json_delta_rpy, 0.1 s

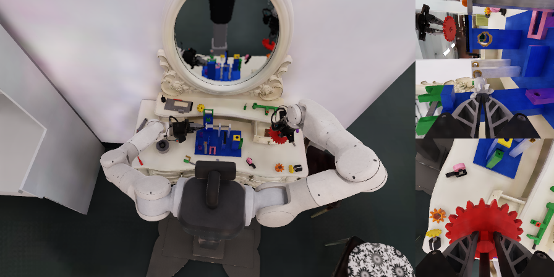R 387 -307 232, 19 9 -98, 94 28 21, 22. L 470 73 112, 22 -96 -16, -3 15 -99, 0. Camera -199 12 1242, 47 2 -88, 6 -100 1

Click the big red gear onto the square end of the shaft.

{"right": {"grip": 0.00}, "left": {"position": {"x": -0.2, "y": -2.0, "z": 0.3}}}
